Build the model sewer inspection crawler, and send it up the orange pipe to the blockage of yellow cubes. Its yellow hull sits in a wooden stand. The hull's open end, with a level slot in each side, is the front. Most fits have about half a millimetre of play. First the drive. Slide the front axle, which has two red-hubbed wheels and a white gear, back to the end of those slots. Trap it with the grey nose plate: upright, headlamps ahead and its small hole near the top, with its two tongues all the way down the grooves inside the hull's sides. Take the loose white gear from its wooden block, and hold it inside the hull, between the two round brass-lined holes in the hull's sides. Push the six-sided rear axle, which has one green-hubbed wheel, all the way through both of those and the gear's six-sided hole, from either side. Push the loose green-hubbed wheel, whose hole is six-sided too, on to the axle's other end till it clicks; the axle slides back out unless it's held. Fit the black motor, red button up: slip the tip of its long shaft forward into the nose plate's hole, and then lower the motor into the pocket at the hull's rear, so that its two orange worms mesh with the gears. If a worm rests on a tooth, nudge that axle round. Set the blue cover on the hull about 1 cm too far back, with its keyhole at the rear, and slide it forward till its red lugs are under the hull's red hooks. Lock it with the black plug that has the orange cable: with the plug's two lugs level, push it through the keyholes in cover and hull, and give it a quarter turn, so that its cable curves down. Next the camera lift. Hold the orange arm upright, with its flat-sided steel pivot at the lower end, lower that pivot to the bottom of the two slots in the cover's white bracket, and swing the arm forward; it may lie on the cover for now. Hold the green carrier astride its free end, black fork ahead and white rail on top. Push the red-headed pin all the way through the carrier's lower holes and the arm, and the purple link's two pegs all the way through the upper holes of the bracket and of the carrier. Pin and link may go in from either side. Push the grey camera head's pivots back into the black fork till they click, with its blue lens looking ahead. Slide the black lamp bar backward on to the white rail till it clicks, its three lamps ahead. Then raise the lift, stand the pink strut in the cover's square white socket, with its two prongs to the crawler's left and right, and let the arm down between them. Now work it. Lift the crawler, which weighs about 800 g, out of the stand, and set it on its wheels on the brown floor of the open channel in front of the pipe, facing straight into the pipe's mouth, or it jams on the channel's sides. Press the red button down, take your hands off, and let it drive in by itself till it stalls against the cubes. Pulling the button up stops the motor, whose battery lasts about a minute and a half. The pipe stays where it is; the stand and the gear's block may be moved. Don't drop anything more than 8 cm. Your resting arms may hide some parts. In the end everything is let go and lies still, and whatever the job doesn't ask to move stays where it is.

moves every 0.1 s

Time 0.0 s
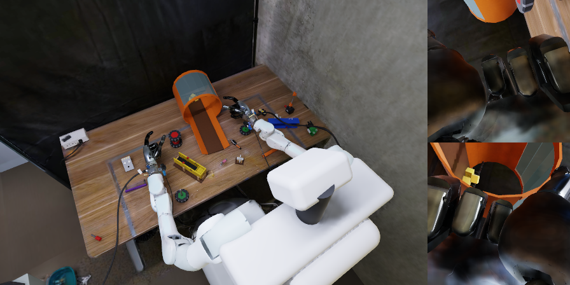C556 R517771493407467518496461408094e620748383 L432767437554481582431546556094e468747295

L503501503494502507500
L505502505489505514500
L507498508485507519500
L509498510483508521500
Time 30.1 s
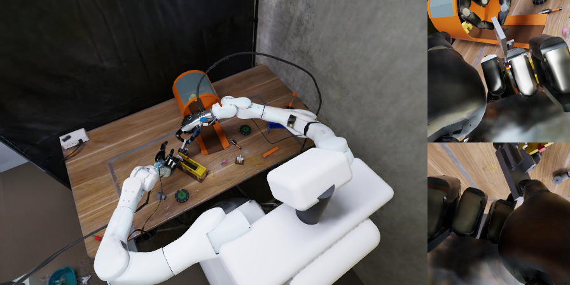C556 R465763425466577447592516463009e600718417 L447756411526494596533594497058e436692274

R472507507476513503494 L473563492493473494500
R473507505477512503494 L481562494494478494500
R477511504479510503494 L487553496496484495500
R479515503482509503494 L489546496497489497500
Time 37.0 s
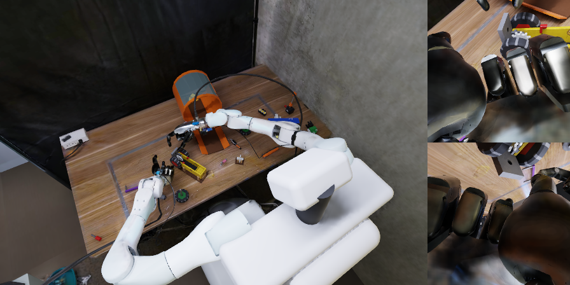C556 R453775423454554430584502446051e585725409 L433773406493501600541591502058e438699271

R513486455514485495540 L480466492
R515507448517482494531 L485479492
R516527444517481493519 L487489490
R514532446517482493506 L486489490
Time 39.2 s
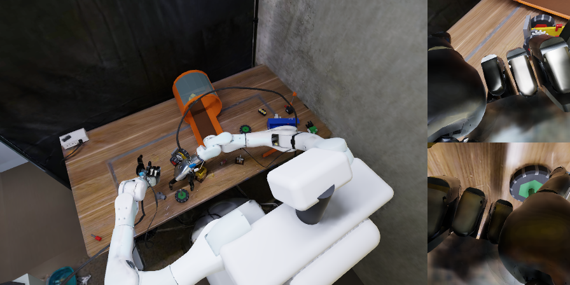C556 R463802381495587451600500491090e585730405 L421763400494501600540592502058e442701263

R501514492500510500500
R503514487499508500500
R502512488499504500500
R501510492499503500500
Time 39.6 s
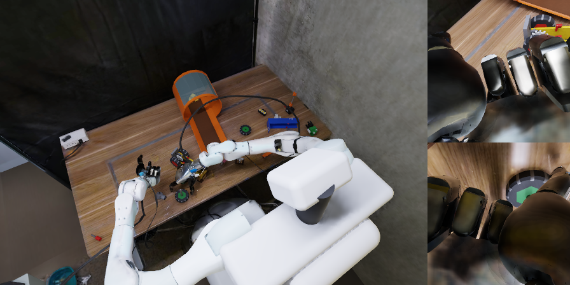C556 R463807378491587452598500481090e588734402 L421763400494501600540592502058e442701263

R500509493
R499507492500501501500
R499504494
R500504495
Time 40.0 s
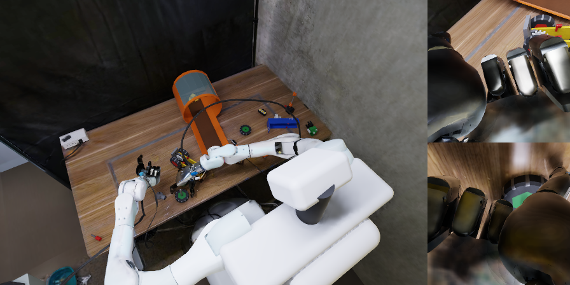C556 R463809376489587452598500479090e588736400 L421763400494501600540592502058e442701263

R499505495
R499506495
R499505496
R499502498499500500460
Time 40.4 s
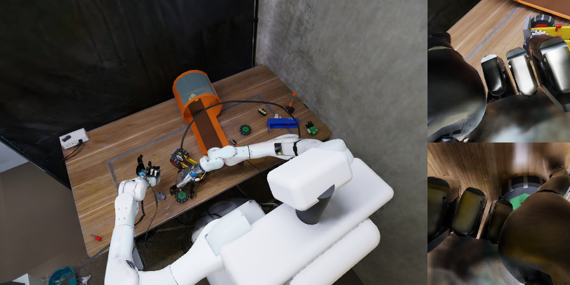C556 R462810375489587451598501479081e588736400 L421763400494501600540592502058e442701263

R500501498499500499460
R502504501500501499460
R502504501500501499460
R502504501500501499460
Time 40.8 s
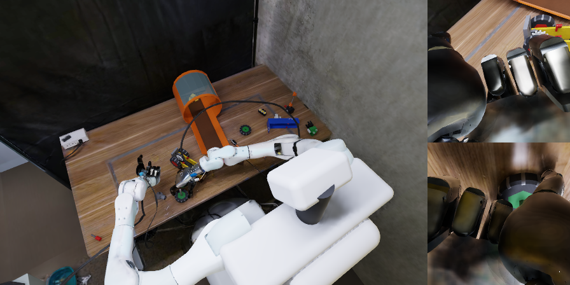C556 R462810375489586451598501479070e588736400 L421763400494501600540592502058e442701263

R502504501
R502504501
R502504501
R502504501
R502504501
R502504501
R502504501
R502504501
R502504501
R503485502
R503466503499501500490
R503445513494501504490
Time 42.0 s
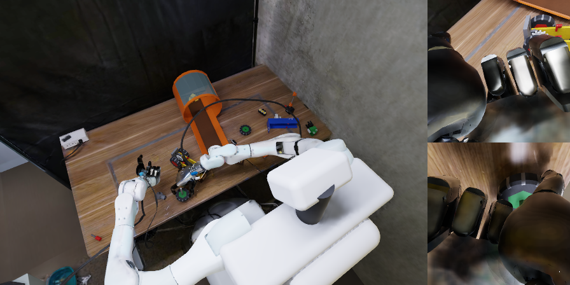C556 R464803374489585449598500479070e591735402 L421763400494501600540592502058e442701263

R505436525490502507490
R510438540487505509490
R512441543485505510490
R515446546484506511490
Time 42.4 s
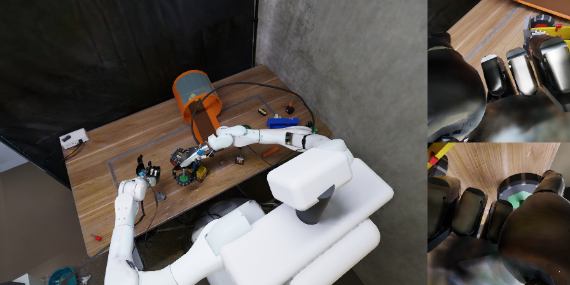C556 R468779386477571433596507474070e601731407 L421763400494501600540592502058e442701263

R516449548483506511490
R518458550482506510490
R517464549482506510490
R516475545483506510490
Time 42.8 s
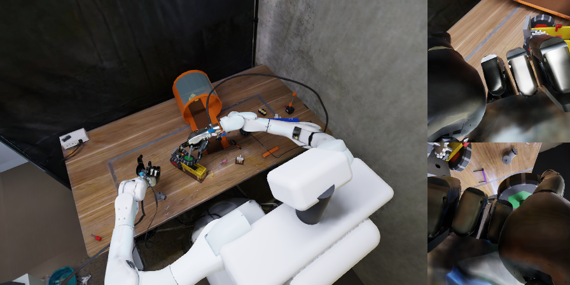C556 R474762402463547420593513465070e609729409 L421763400494501600540592502058e442701263

R514483540485506509490
R508494524491504504490
R502499509497501501490
R500497500
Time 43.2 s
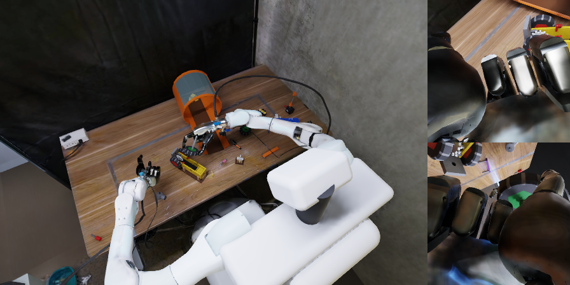C556 R477760410457537417590514460070e609729409 L421763400494501600540592502058e442701263

R499496500
R499496500
R499496500
R499497500
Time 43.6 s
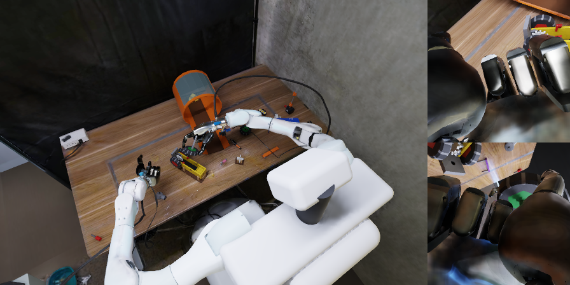C556 R477760410458536417591514460070e609729409 L421763400494501600540592502058e442701263

R499497500
hold
hold
hold
hold
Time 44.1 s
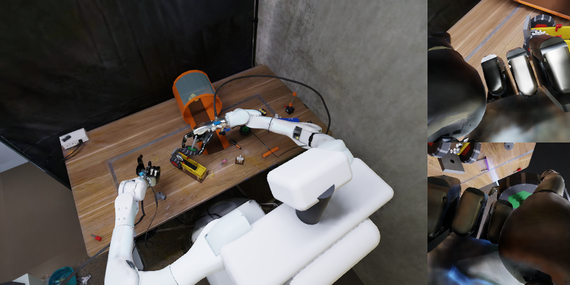C556 R477759410458536417591514460070e609729409 L421763400494501600540592502058e443702262

L514501499508505499532
L529503498516509498532
L542512493520512495516e524543482
L548514493522514494500e526551488
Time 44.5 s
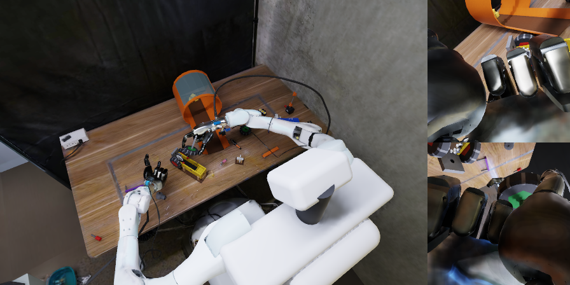C556 R477759410458536417591514460070e609729409 L434763400509476597543588518089e448711258

L549511495525514493500
L548510497525514494500
L538510497519511495500
L528508499514509495500
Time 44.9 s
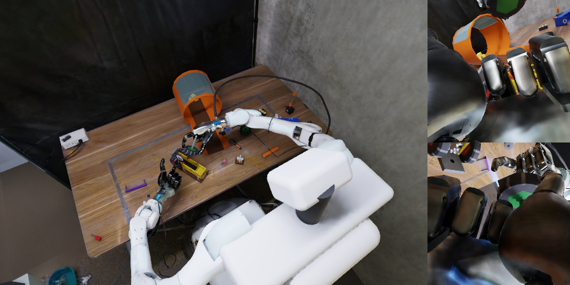C556 R477759410458536417591514460070e609729409 L451766398524447581554577535089e455726260

L523504500513507497500
L523505501512507497500
L523504500511507497500
L520503501510506497500
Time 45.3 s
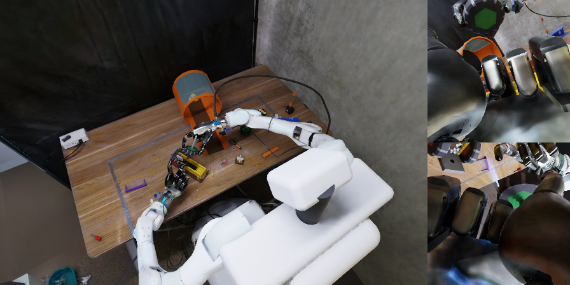C556 R477759410458536417591514460070e609729409 L461767398530433568560569542089e458733266

L519503501510506497500
L519503501510506498500
L521496506509505498500
L523488511509505498500
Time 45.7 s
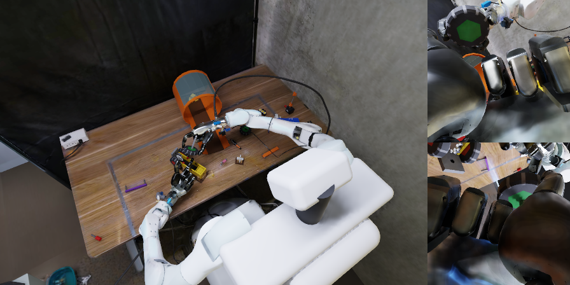C556 R477759410458536417591514460070e609729409 L469766399533424556565561545089e460738273

L515490508506503499500
L504497503
hold
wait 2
L505490507
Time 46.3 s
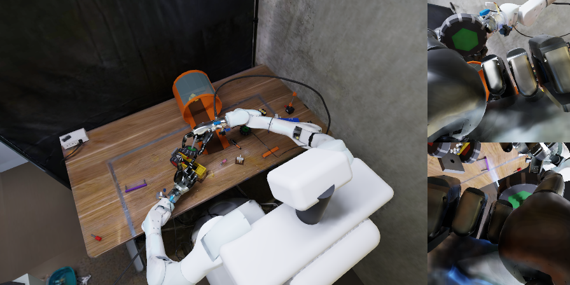C556 R477759410458536417591514460070e609729409 L472764401533422552566559546089e460739275

L509479515499501500500
L510475515
L508479512
L504488506500500500460
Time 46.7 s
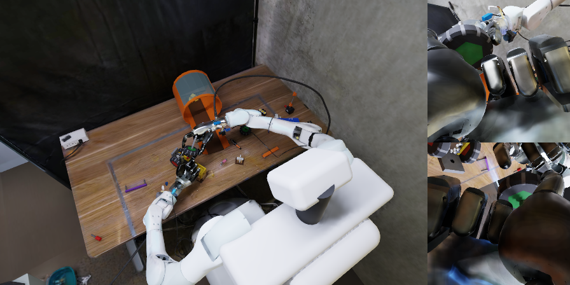C556 R477759410458536417591514460070e609729409 L475757406534422553567560545080e460739275

L501494502500500500460
L500499500500500500460
L501500499500500500460
L501500499500500500460
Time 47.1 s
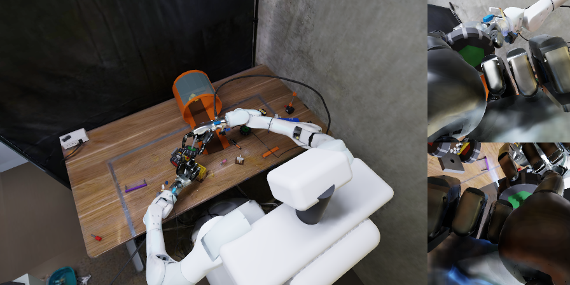C556 R477759410458536417591514460070e609729409 L475756406533422553567559545070e460739275

L500499500
L500500500
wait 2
R500501500500501500525
R500501500500501500525
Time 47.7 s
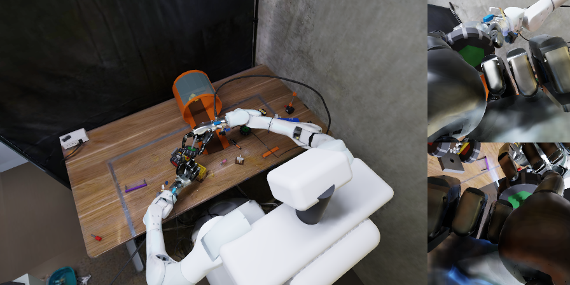C556 R477759410457536417590514460079e609729409 L475756406533422553566559545070e460739275

R500501500500500500518
hold
hold
hold
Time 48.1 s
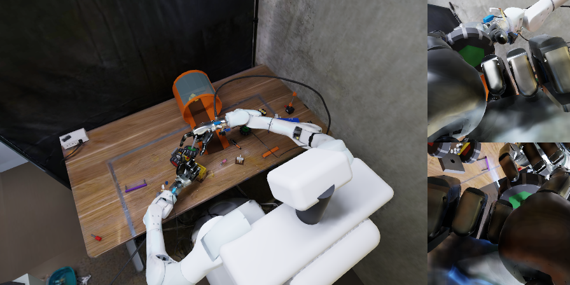C556 R477759410457536417590514460089e610729409 L475756406534422553566559545070e460739275

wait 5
R506485507
R512469515
R525467523501507499460 L487500492
R537476525502514497460 L474500485
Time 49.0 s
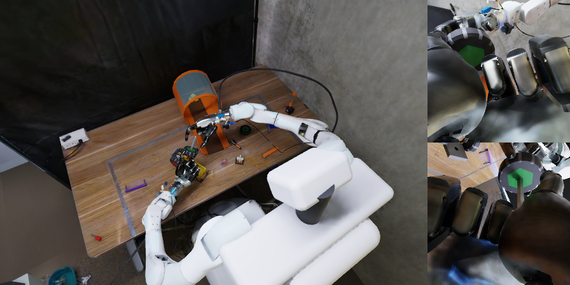C556 R482749416453537420588514455058e618725410 L473756404533422553567559545070e459738275

R550507515501521493460 L460501479
R556531507501525490478 L455500477
R561546498500526488491 L455500478
R561546496500526489500 L457500479
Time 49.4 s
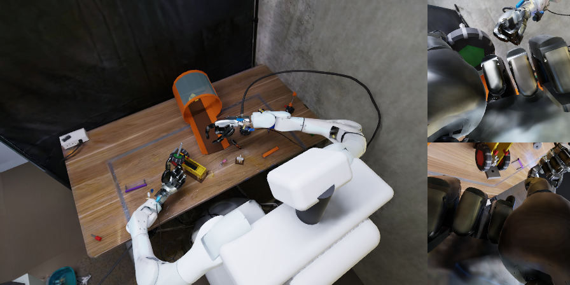C556 R499755421434543438571508430025e645717402 L459756396533422553567559545070e454733274

R561545495500526489500 L463500482
R561547494500526488500 L468501485
R549539493499520490500 L482501492
R537531491499515492500e513481490 L493500498
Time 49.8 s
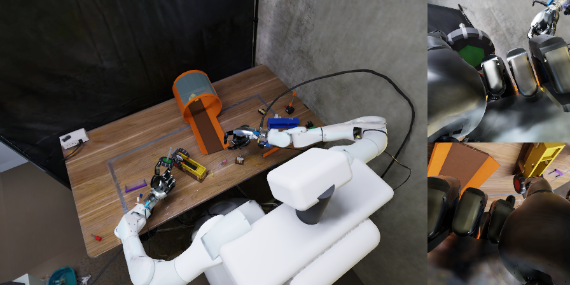C556 R522770422421553467539502408025e660700394 L447756391533422553566559545070e451729275

R530524496500513494500e510493488
R529523496499513494500
R540531496499519492500
R549537497499524491500
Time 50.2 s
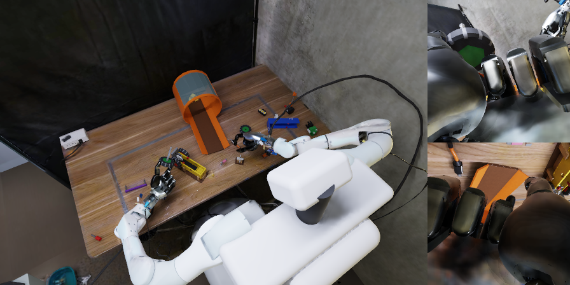C556 R535779425421560489515502401025e663701389 L447756391534422553566559545070e451729275

R547538493498523492500
R542535493498521493500
R523532495498516495500e502553464
R507532495498511496500e494559463
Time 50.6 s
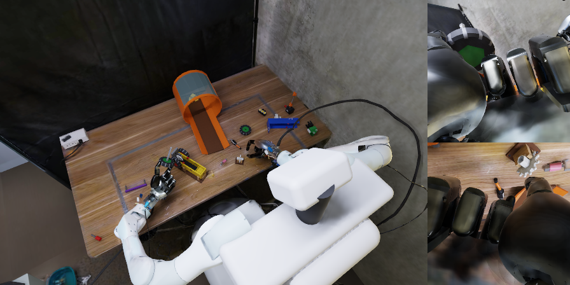C556 R549791424426567509490502401025e665714380 L447756391534422553567559545070e451729275

R499519496498507499500
R498508497498502500500
hold
hold
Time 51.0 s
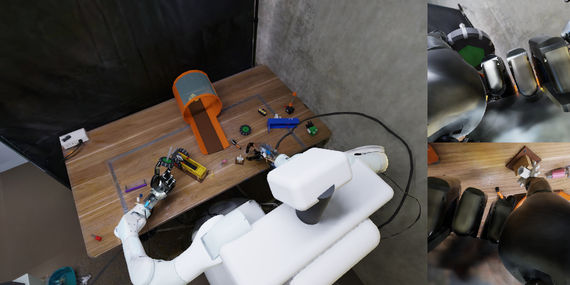C556 R548795423427567510486500401025e663722375 L447756391534422553567559545070e451729275

R501501501
hold
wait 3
R504495498503494496500
R508489497506488492500
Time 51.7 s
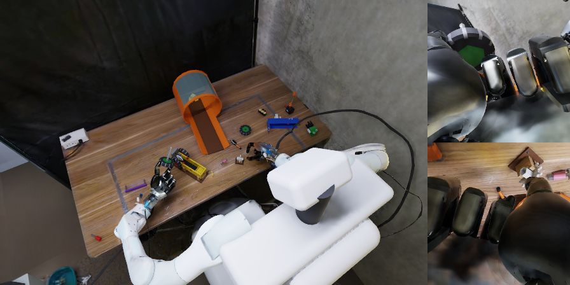C556 R550794423429570508491503400025e664718378 L447756391534422553567559545070e451729275

R502488498510481488500
R495491498512477485500e498474523
R492494498512476484500e496480520
R491495498512476485500
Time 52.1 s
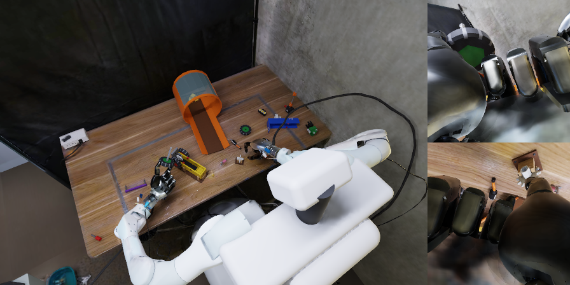C556 R549791423442581501520515403025e664709386 L447756391534422553567559545070e451729275

R491495498512476485500
R491495498512476484500
R492495499512476484500
R492495500512476485500
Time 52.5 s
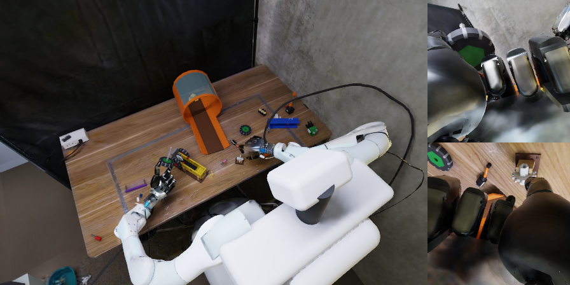C556 R545789421465594499560522423025e662703391 L447756391534422553567559545070e451729275

R492495502512476485500
R492495502512476484500
R491493503513476485500
R489491504513476486500
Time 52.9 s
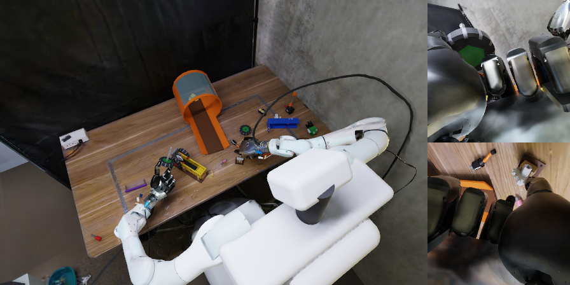C556 R543789420487599506587514453025e660701394 L447756391534422553567559545070e451729275

R488492503512479487500e493514503
R488493504511481489500e492520502
R489503503507485492500
R493513504505489494500
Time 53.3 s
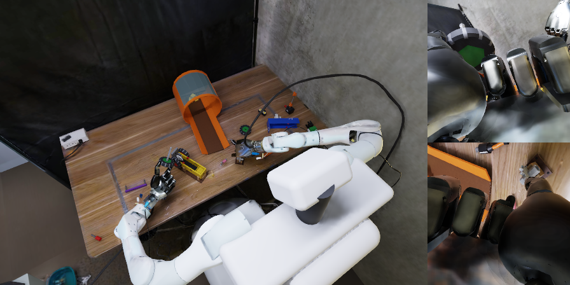C556 R540789422500598517597504477025e658707395 L447756391534422553567559545070e451729275

R495509504503494497500
R497503500
R497500500
R498500499
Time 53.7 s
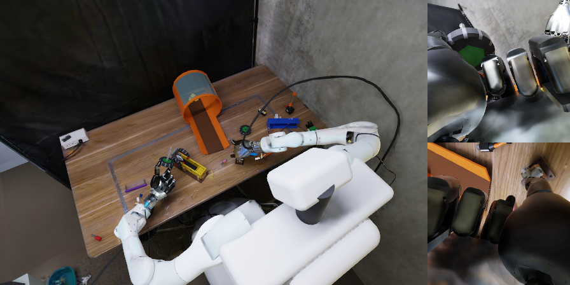C556 R539791423501598519598502480025e656710395 L447756391534422553567559545070e451729275

hold
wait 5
R500509501500500501494
R501516502500500501494
R503519501
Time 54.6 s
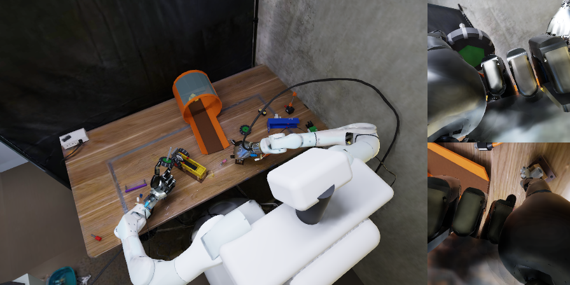C556 R539794423500598520598504481020e656711395 L447756391534422553567559545070e451729275

R502516501
R501511501
R501510501499500500494e500511493
R501509501499500500494e500512492
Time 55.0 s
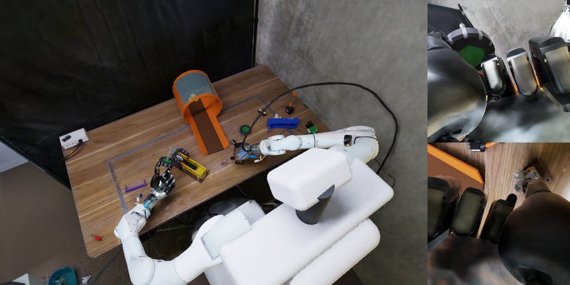C556 R539798423500598519598503481016e655715393 L447756391534422553567559545070e451729275

R501509502
R501509502
R501508502
R501506501
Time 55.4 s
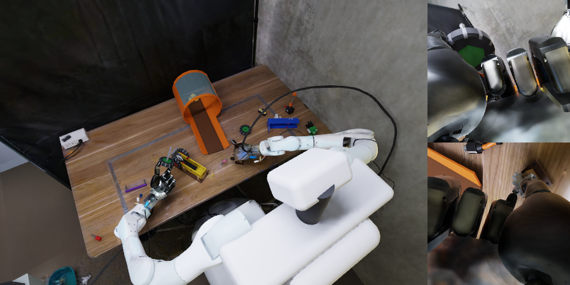C556 R539801424500598519598503481014e655717392 L447756391534422553567559545070e451729275

R501504499500500499487
R501502500500500500487
hold
hold
